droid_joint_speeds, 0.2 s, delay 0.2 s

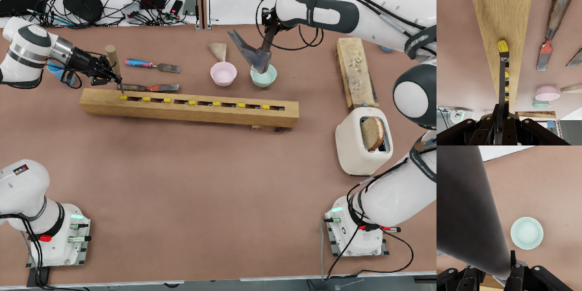R joints 30 9 -8 -109 10 136 24, 618 -247 317, 26 20 -94, -10 -97 -23, 35. L joints 40 11 -45 -130 -52 122 -53, 494 328 209, -7 -75 -66, 100 -10 0, 10. Camera -200 -24 1073, 43 -2 -90, -3 -100 1

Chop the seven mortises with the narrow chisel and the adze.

[-0.17, 0.08, -0.04, 0.21, 0.05, -0.54, -0.23, 1.00, -0.23, -0.10, -0.16, -0.02, 0.16, 0.33, -0.18, 1.00]
